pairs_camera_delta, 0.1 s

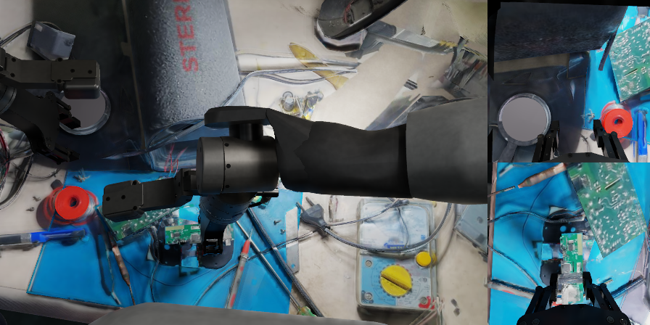R -55 100 787, -19 38 91, -9 -93 37, 32. L -252 -34 804, 37 35 86, 10 91 -41, 46. Camera 814, 0 -36 -93

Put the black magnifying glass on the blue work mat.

R: position x=-4 y=+3 z=+18 rotation rx=+0.3 ry=+0.4 rz=-1.3 grip=-32 | L: position x=-30 y=-46 z=+19 rotation rx=+2.1 ry=+0.3 rz=+11.6 grip=+1
